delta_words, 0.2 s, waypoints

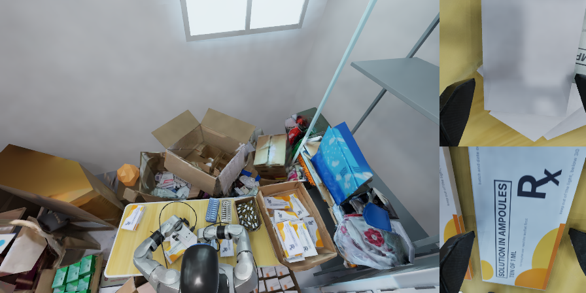R -92 1106 249, 13 99 0, -99 13 -9, 81. L -249 1078 298, 7 100 -1, -59 3 -81, 81. Camera 1125, -2 74 67, 100 3 0

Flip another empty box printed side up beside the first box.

R right 14 near 2 tipright 3 open 1 L left 2 down 6 near 2 tipnear 3 ccw 1 tipleft 2 open 2
